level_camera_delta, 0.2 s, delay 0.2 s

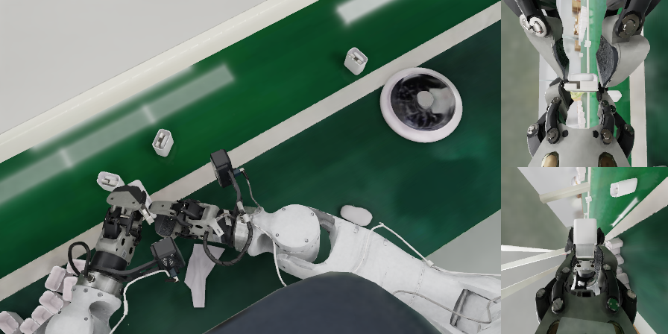R -161 882 213, -96 17 23, 12 97 -23, 35. L -202 893 240, 26 18 95, 14 96 -22, 46. Camera 1035, 0 95 32, 100 0 0

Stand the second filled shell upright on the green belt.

R496502506500500500513 L500500500500500500485
